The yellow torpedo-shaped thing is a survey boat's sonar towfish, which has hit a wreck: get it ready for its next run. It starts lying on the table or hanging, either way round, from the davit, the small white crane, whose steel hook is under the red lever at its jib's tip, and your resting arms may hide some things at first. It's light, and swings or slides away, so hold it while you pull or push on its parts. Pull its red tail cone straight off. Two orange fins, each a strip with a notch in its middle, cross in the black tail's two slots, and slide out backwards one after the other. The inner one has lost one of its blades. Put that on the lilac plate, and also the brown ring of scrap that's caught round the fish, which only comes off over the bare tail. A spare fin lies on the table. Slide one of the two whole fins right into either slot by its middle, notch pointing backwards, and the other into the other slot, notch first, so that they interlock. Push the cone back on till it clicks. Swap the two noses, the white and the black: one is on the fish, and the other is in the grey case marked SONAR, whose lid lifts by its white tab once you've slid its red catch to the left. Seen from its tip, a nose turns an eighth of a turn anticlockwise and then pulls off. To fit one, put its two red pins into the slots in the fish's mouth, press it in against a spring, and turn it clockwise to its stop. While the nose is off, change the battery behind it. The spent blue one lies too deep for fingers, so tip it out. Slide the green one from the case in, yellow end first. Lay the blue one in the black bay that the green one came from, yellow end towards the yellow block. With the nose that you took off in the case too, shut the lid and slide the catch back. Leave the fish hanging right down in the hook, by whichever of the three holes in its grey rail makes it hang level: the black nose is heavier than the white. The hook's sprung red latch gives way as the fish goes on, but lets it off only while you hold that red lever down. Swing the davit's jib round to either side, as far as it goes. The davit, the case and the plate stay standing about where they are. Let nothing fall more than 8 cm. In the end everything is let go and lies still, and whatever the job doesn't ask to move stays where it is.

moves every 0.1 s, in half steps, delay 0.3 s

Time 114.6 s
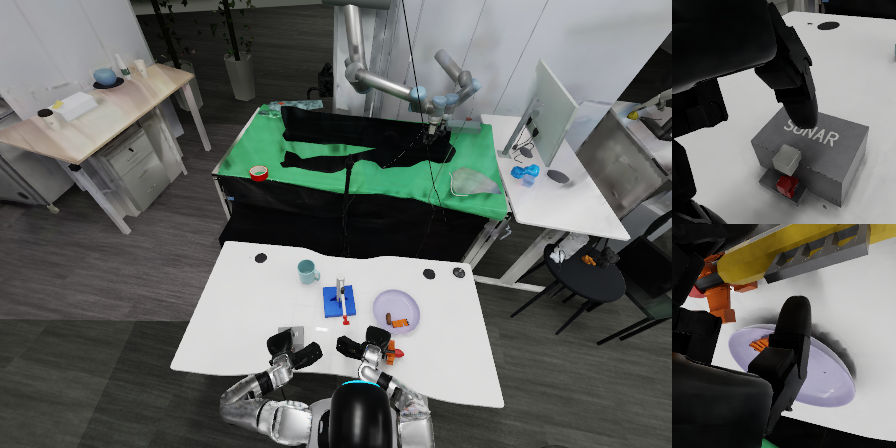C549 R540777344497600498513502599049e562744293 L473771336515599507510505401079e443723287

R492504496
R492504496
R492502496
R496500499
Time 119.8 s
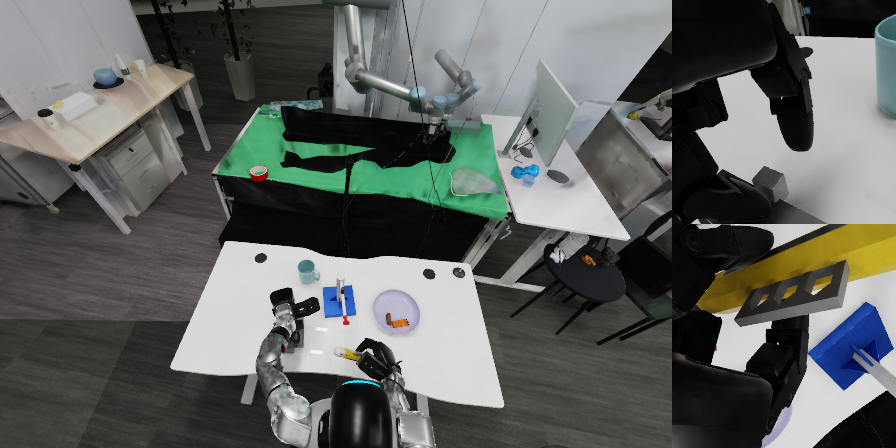C549 R529759328420560505500493600027e566748263 L467771375505600500505499400037e462720313

R499480503508500516490 L506444511
R501488504506502504490 L507458495505516507500
R503490503 L510476480506530511500
R501492504 L515486469509542514500
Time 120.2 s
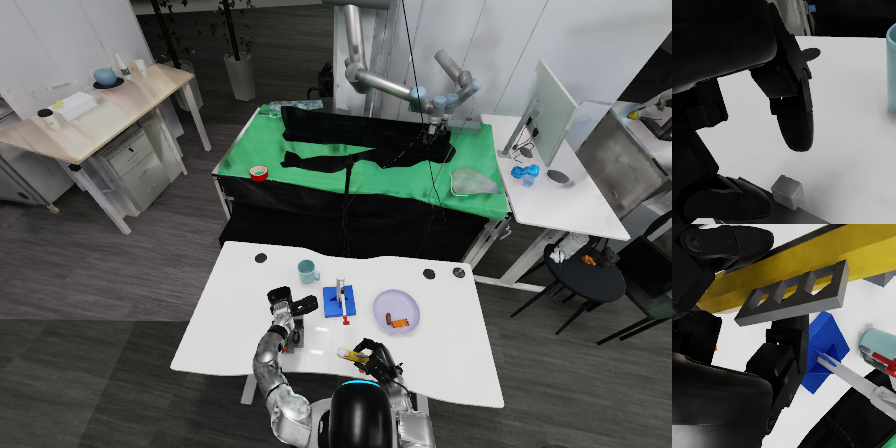C549 R527754326409542504498487599027e565748259 L465767375504600497506497400036e460718313

R501492504 L520490467509544514500
R501492504 L522490467510544516500
R501494502 L523492469510544516500
R502496499 L520494467512544515500
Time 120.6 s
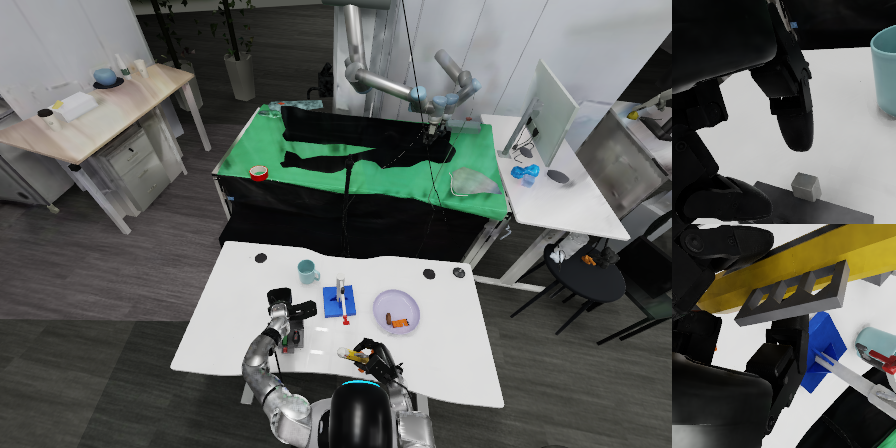C549 R527754327409541504498487599027e565748259 L465764370498600498491498400036e454715309

L520496467512544515500
L520500467512542517500
L522502467510542518500
L520506467511542519500
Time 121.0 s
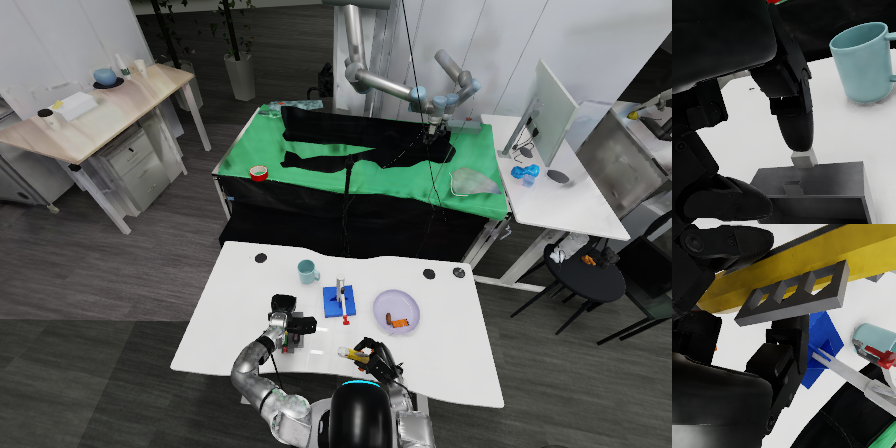C549 R527753327409541505499485599027e565748259 L467764362489599504464500407036e448713304

L520510467513542519500
L521516469515540518511
L521520469515540518511
L519526474515538520507
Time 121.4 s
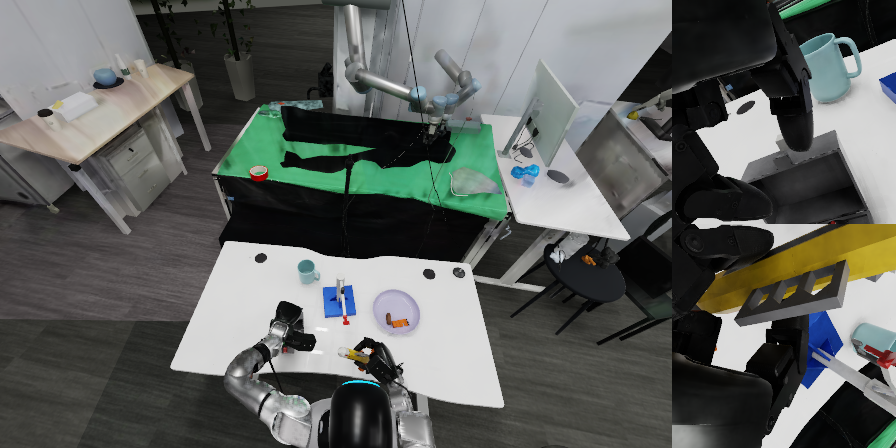C549 R527753327409541505499485599027e565748259 L470766356482598511445499416036e445711301

L515528478515534518506
L514522485513526514505
L514520491512520509505
L513518495511516507505
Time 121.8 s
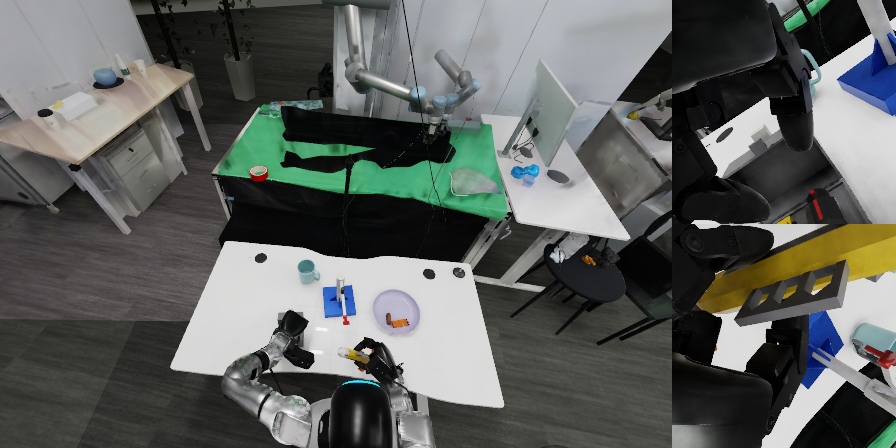C549 R527753327409541505499485599027e565748259 L472771350475594522428498430039e445712299

L510518499508514506505
L506514500508512506500
L506514498508512506500e502518495
L508514497508512506500e502518495
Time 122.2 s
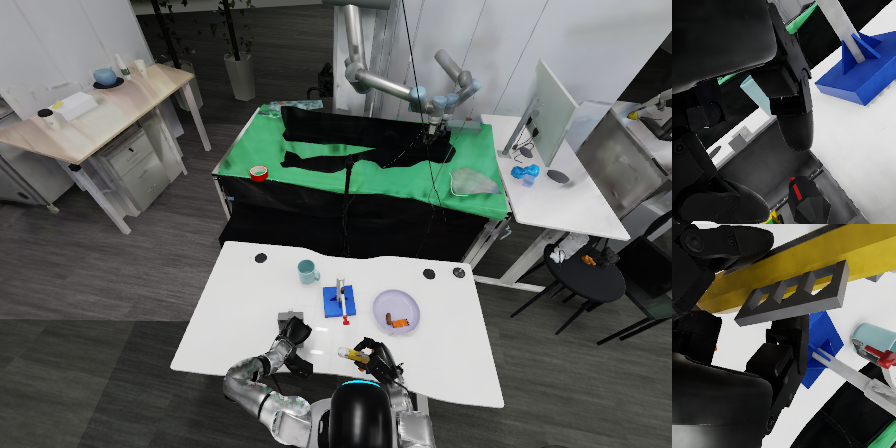C549 R527753327409541505499485599027e565748259 L474775347473591531420497440040e445715298

L509510501508510506500
L509502507508508504500
L506500506504504501500
L504498505
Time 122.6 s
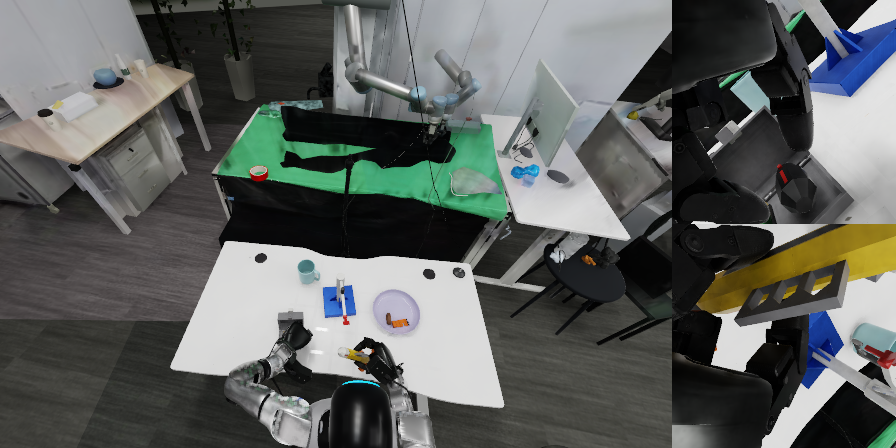C549 R527753327409541505499485599027e565748259 L474778346472590534418496444040e445717298

L505500502
L505498502
L505498502
L503498503
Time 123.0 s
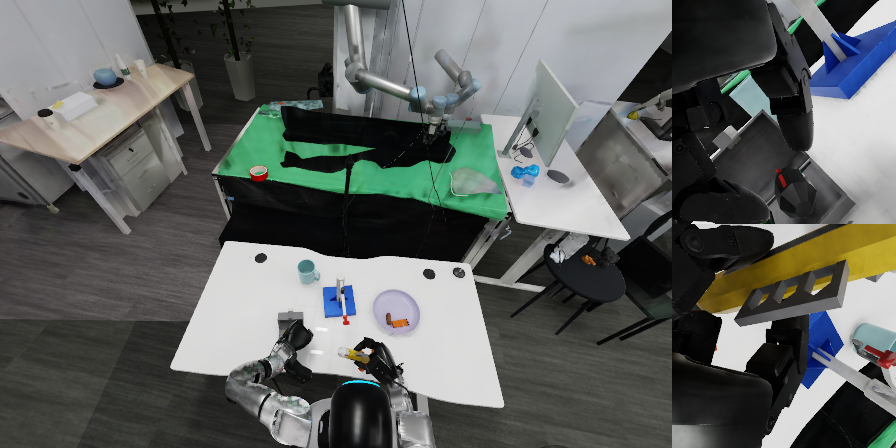C549 R527753327409541505499485599027e565748259 L474778346472589536417496445040e446718298

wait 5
L496514506
L491526512499498503500
L489526512
L486524509
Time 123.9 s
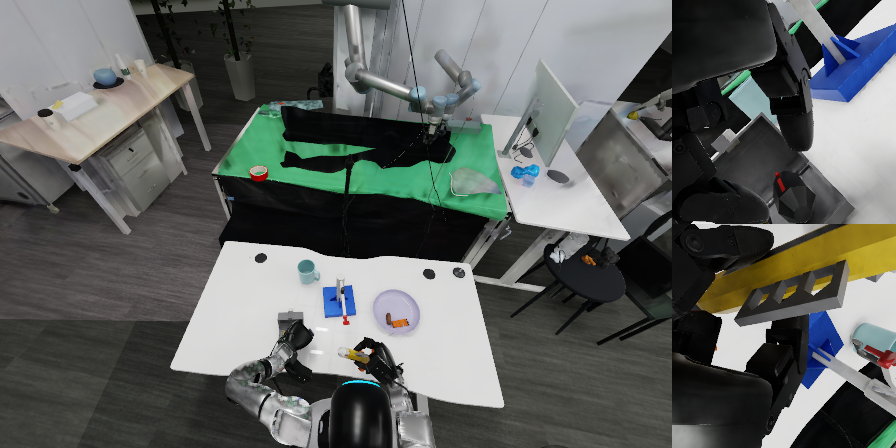C549 R527753327409541505499485599027e565748259 L475778347472589537416497446040e446718298

L486520509
L490520508498496501500
L489518506
L491514505
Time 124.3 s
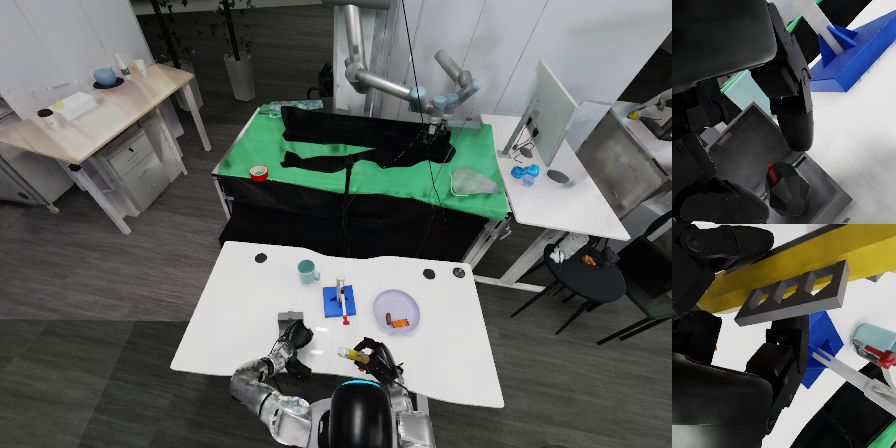C549 R527753327409541505499485599027e565748259 L474782349471588538416496446040e448720300

L489516504
L491516503
L492514503
L494508500498496501460
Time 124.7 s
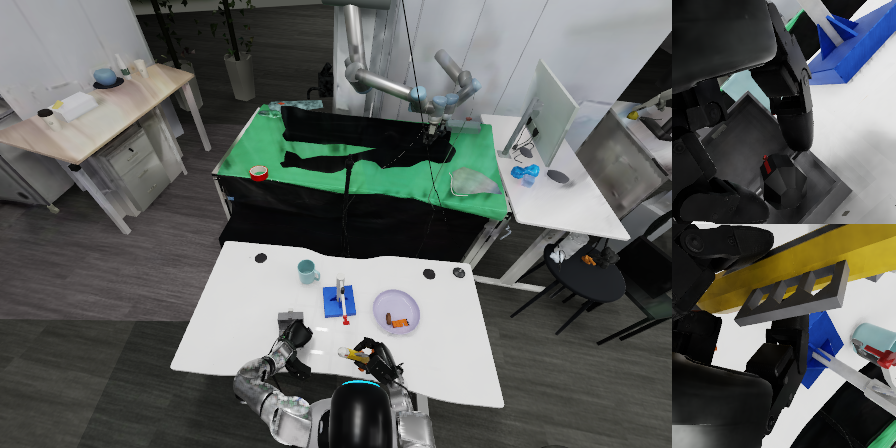C549 R527753327409541505499485599027e565748259 L473785350471588537416495445040e450722300

L493506498498496501460
L495504498498496501471
L495504498498496501471
L495504498498496501471
